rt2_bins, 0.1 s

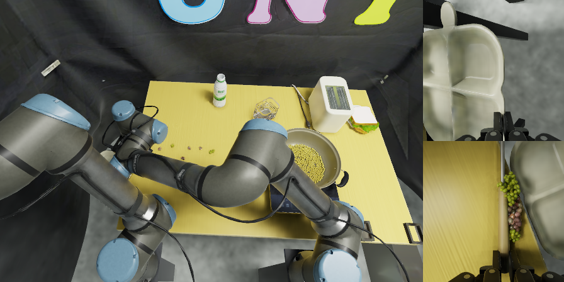R 423 370 18, -9 4 -99, 35 94 0, 12. L 397 574 -7, 1 -50 -86, -2 86 -50, 5. Camera -37 54 986, 50 1 -87, 5 -100 2

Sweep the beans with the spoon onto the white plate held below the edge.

0 130 132 128 128 129 127 255 128 128 128 128 128 128 255
